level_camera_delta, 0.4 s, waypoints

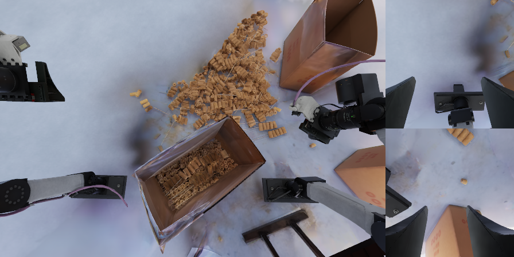R 435 540 151, -3 98 18, 53 -14 84, 51. L -448 418 227, 2 89 46, 100 -1 -4, 87. Camera 830, -1 96 28, 100 1 0

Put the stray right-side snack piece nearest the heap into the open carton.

R634598500505542498501 L500500500500500500501
